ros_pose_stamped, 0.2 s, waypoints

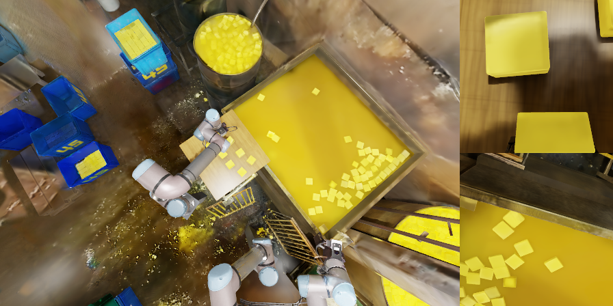R 375 -409 1071, 49 0 -87, 2 100 1, 88. L 575 434 757, -4 -11 -99, -96 27 1, 48. Camera 323 160 2077, 13 9 -99, 57 -82 0
right_pose: {position: {x: 0.3750, y: -0.4093, z: 1.0707}, orientation: {x: 0.012, y: 0.967, z: 0.003, w: 0.253}}
right_gripper: {position: 0.0876}
left_pose: {position: {x: 0.5754, y: 0.4335, z: 0.7566}, orientation: {x: 0.602, y: -0.797, z: 0.033, w: 0.049}}
left_gripper: {position: 0.0479}

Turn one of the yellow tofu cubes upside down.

left_pose: {position: {x: 0.5765, y: 0.4349, z: 0.7544}, orientation: {x: 0.592, y: -0.778, z: 0.125, w: 0.168}}
left_gripper: {position: 0.0476}
